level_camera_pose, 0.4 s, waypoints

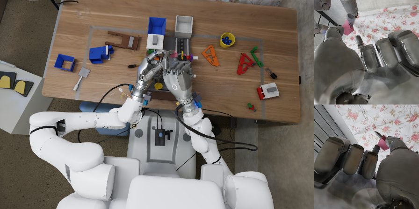R 62 664 321, 17 13 98, 35 92 -18, 18, tips -58 -148 234, -57 -176 236, -29 -143 139, -8 -144 134, 11 -149 126. L 39 683 321, 86 -50 14, 9 41 91, 31, tips -65 146 221, -64 187 222, -33 153 124, -12 156 120, 8 161 112. Camera 1037, 0 98 20, 100 0 0
R515666330517513598535592482018t500500500i500500500m500500500r500500500l500500500 L510671330586450514509541591031t500500500i500500500m500500500r500500500l500500500

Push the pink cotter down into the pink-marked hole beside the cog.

R515666330517513598535592482000i500501500 L514668332586451514509542590034
